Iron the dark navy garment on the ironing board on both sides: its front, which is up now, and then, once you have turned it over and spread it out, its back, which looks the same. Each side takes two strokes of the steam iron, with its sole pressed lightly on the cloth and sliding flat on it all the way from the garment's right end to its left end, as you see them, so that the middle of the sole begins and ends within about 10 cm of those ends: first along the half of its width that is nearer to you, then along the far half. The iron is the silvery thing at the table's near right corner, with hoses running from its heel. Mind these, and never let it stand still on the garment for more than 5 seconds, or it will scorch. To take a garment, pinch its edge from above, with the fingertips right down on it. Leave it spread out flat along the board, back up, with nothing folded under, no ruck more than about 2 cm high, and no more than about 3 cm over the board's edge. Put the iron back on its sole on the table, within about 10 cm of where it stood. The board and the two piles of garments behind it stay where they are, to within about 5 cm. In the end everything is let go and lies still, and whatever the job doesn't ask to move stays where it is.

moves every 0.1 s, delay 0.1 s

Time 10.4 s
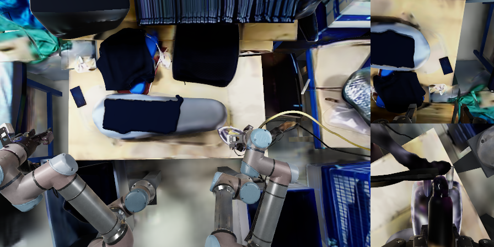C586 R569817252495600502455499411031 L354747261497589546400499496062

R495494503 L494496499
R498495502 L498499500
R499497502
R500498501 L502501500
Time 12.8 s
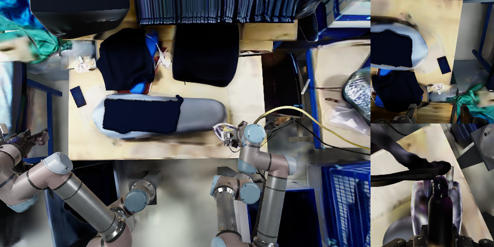C586 R560815258495600502458500409031 L352745260497589546400499496062

R408509546501494501490
R388515540501494501490
R371522530501494501490
R394519521501495501490
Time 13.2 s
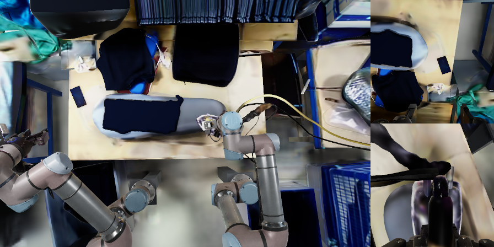C586 R537818271494600502463500407031 L352745260497589546400499496062

R381525512501495501490
R379529502500495501490
R382530494500495501490
R401526491500496501490
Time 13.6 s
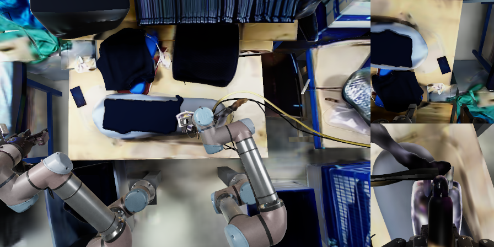C586 R513823275494600502466500406031 L352745260497589546400499496062

R431518491500497501490
R458510494
R478505497
R489501499
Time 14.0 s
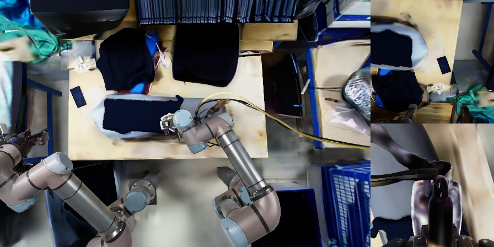C586 R490829273493600502470500405031 L352745260497589546400499496062

R494500500
R496499500
R498499500
hold
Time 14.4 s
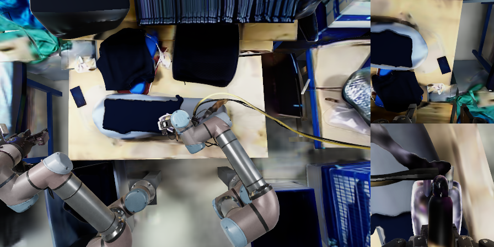C586 R488830273493600502470500405031 L352745260497589546400499496062

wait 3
R501501500
R501503500
R501504500
R501506500
R501506500
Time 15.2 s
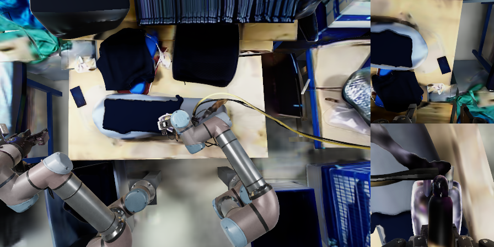C586 R488830273493600502470500405031 L352745260497589546400499496062

R501506500
R500506500
R500506500
R500506500
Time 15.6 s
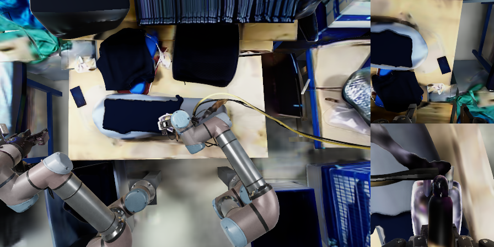C586 R488831273492600502470500405031 L352745260497589546400499496062

R500506500
R500506499
R501506499
R501507499
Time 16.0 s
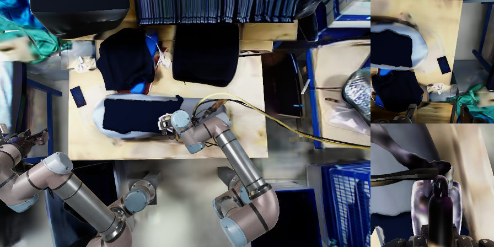C586 R488831273492600502470500405031 L352745260497589546400499496062

R501507499
R500507500
R500506500
R500505500
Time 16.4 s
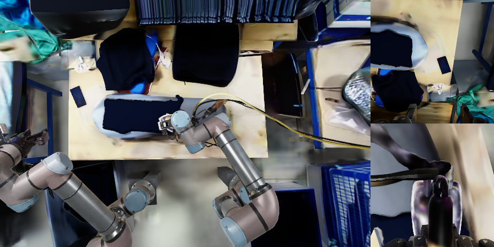C586 R488833273492600502470500405031 L352745260497589546400499496062

R500504500
R500503499
R501503499
R501502499
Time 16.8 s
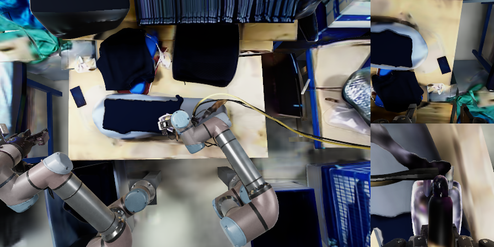C586 R488833273492600502470500405031 L352745260497589546400499496062

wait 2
R496500500
R492500500
R486500500
R481499499
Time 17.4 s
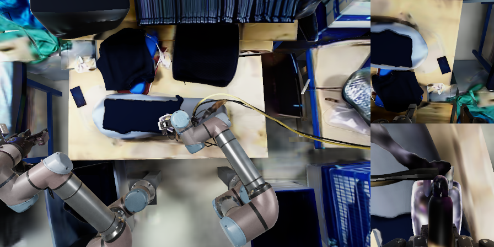C586 R488834273493600502470500405031 L352745260497589546400499496062

R477499499
R475499499
R474500498
R474500498500500501490
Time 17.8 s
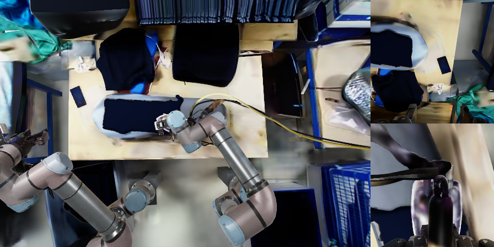C586 R483834273493600502470500405031 L352745260497589546400499496062

R474500498
R476500498
R475500499
R475500499
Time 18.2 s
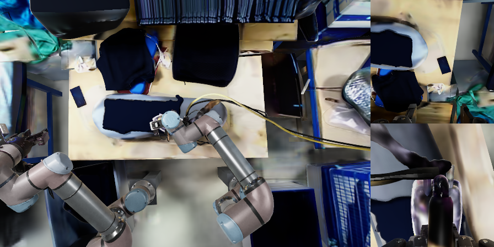C586 R477834273493600503470500405031 L352745260497589546400499496062

R474501498
R473501498
R473501498
R473501498
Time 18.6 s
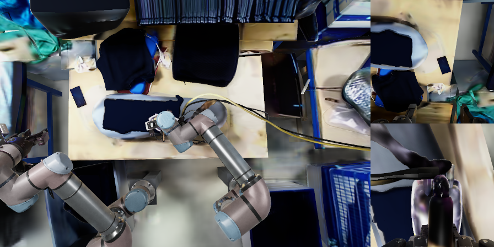C586 R472834273492600503470500405031 L352745260497589546400499496062

R473501498
R476501498500500501490
R476501498
R476501498
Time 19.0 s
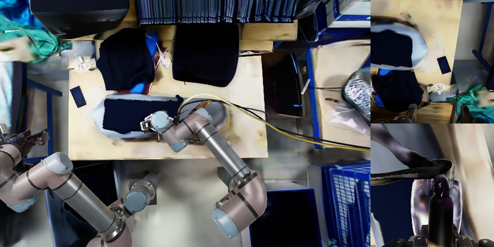C586 R466834273492600503470500405031 L352745260497589546400499496062

R475501498
R474500498
R473500498
R473501498
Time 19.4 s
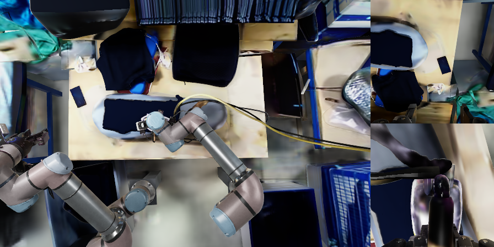C586 R460834273491600503469500405031 L352745260497589546400499496062

R473501498
R476501498
R476501498
R476501498
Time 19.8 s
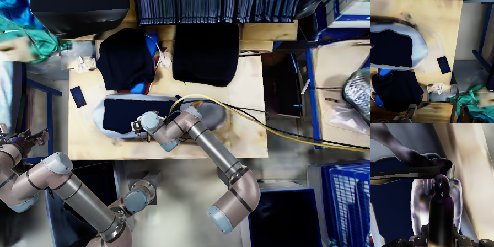C586 R454834272491600503469500405031 L352745260497589546400499496062

R475501498500500501490
R474501498
R474501498
R473501498
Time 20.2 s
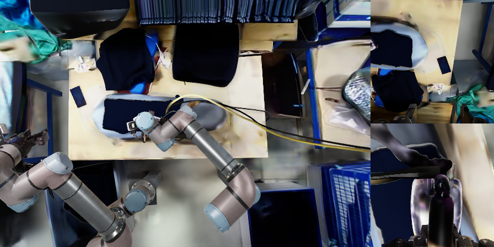C586 R449834272491600503469500405031 L352745260497589546400499496062

R473501497
R476501497
R476501497
R476501498
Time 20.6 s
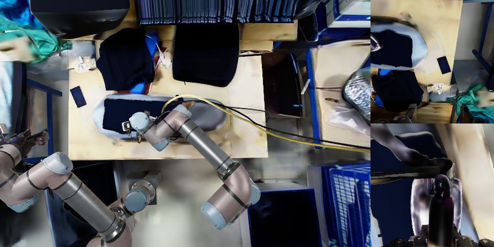C586 R443834272490599503469500405031 L352745260497589546400499496062

R475501498
R474501498
R474501498
R474501498500499501490
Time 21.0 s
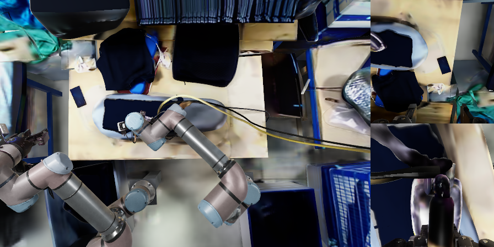C586 R438834272490599503469500405031 L352745260497589546400499496062

R473501498
R476501498
R475501497
R475501497
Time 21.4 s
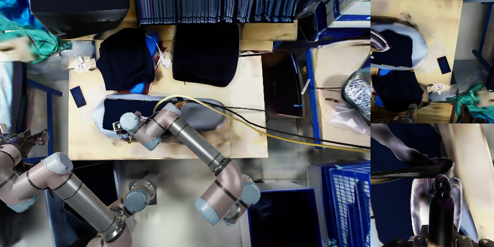C586 R432834272490599504470500405031 L352745260497589546400499496062

R474501497
R474501497
R474501497
R474501497
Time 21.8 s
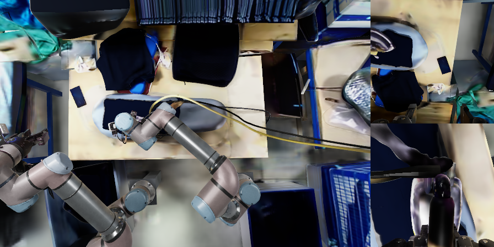C586 R426834272490599504470500405031 L352745260497589546400499496062

R474501497
R476501498500500501490
R476501498
R476501498
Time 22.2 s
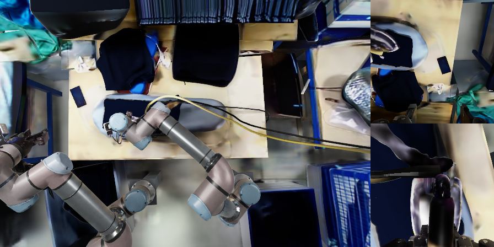C586 R420834271489599504470500405031 L352745260497589546400499496062

R475501498
R474501498
R474501498
R473501498
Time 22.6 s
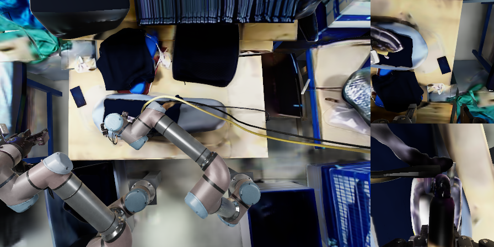C586 R415834271489599504470500405031 L352745260497589546400499496062

R473501498
R476501498
R476501498
R476501498
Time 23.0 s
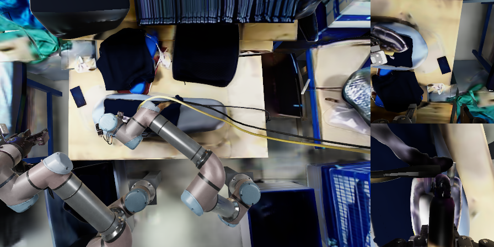C586 R408834271489599504470500405031 L352745260497589546400499496062

R475501498
R475500498
R475501498500500501490
R476501498
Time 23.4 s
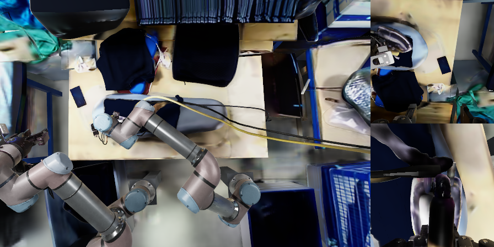C586 R403834271489599504470500405031 L352745260497589546400499496062

R477501498
R479501498
R481500498
R486500498
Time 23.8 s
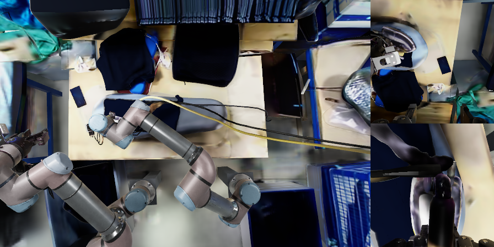C586 R398834271488599504470500405031 L352745260497589546400499496062

R488496498
R490492498
R494481498
R498471498
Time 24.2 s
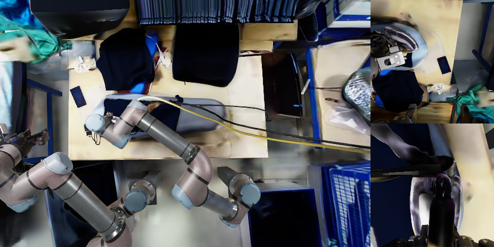C586 R395834271488599504470500405031 L352745260497589546400499496062

R500473499
R501478499
R500486500
R500491500
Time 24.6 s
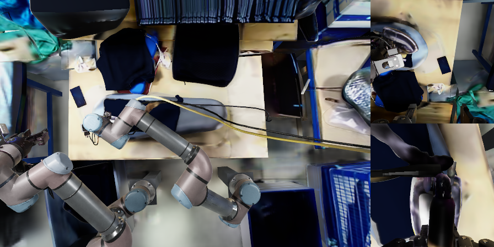C586 R395829271488599504470500405031 L352745260497589546400499496062

R499493500
R499495500
R499496500
R499498500
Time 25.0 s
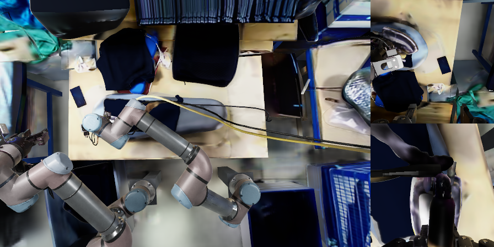C586 R395827271488599504470500405031 L352745260497589546400499496062

hold
hold
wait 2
R504500503
R514498513
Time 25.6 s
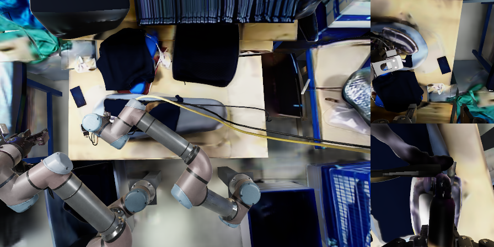C586 R395826271488599504470500405031 L352745260497589546400499496062

R530496526500500501490
R551491541
R572487554500500503490
R593487561
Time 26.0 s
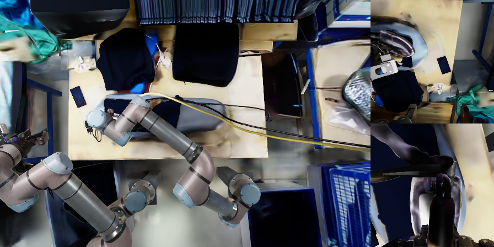C586 R399827274488599503470500405031 L352745260497589546400499496062

R612489563500500503490
R592491548
R602494544501500503490
R611498537501500503490
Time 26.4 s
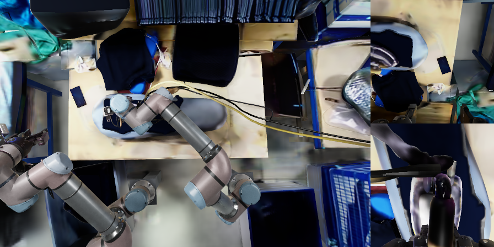C586 R424824290486599503470499405031 L352745260497589546400499496062

R624502532501500504490
R601502523501500503490
R604506514502500503490
R602509506502500503490
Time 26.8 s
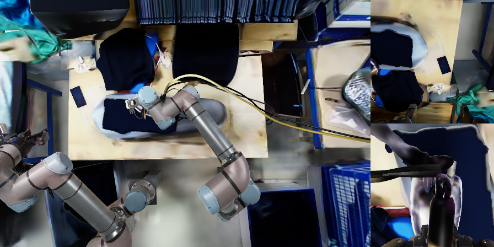C586 R450824299483598504470498405031 L352745260497589546400499496062

R603513500502500503490
R598514495502501503490
R584514492502501502490
R562511491
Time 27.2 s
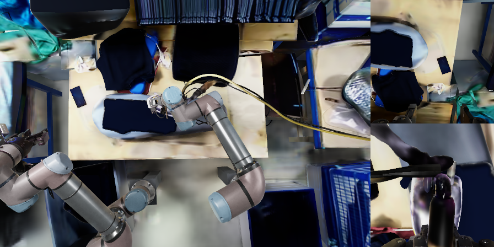C586 R474827299481598505470499405031 L352745260497589546400499496062

R540508493
R523504495
R512502497
R506501499
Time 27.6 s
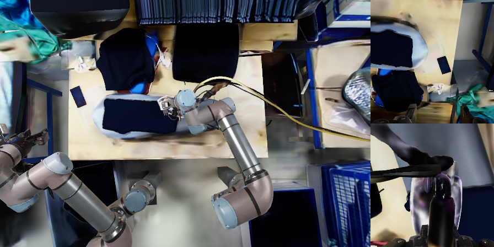C586 R485829298480598506469500405031 L352745260497589546400499496062

R503500499
R502499499
hold
hold
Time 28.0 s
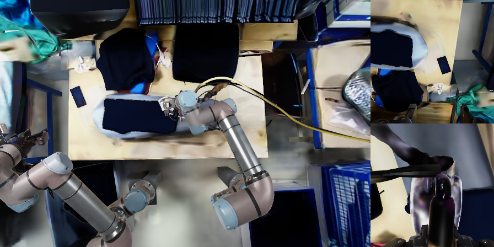C586 R487829297480598507469500405031 L352745260497589546400499496062

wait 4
R499507501
R499513501
R499514501
R500515500
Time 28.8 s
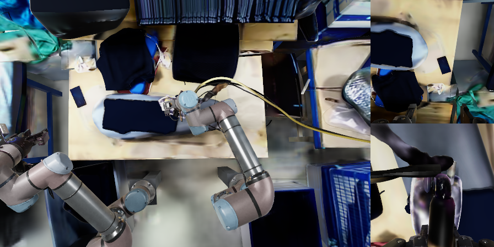C586 R487830297480598507469500405031 L352745260497589546400499496062

R500514500
R496510500
R492508500
R486505499
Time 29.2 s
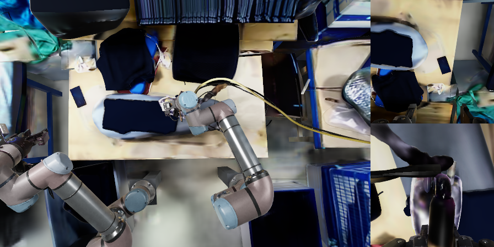C586 R487832297480598507469500405031 L352745260497589546400499496062

R481504499
R478502499
R476501499
R475502499500499501490
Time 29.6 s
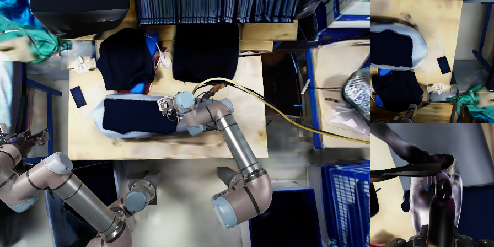C586 R483833297480598507469500405031 L352745260497589546400499496062

R474502499
R474502499
R476502499
R476502499
